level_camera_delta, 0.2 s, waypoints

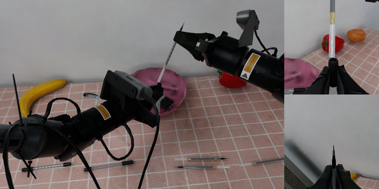R 64 272 427, -77 -5 64, 48 61 63, 4. L 6 376 379, 74 18 64, 66 -8 -75, 8. Camera 557, -5 71 70, 100 7 0

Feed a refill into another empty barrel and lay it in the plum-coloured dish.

R503510502498500500496 L500500500500500500492
